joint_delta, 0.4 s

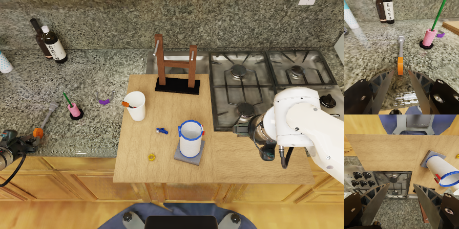R joints 89 -35 -56 -122 14 -43 69, 377 -212 244, 43 0 -91, -1 100 -1, 59. L joints -99 -14 136 -77 -95 2 -29, 460 593 28, 79 -10 -61, -12 -99 0, 34. Camera -3 -2 877, 57 4 -82, 3 -100 -3

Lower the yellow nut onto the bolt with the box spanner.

R500500500500500500500501 L508557438534552539510501
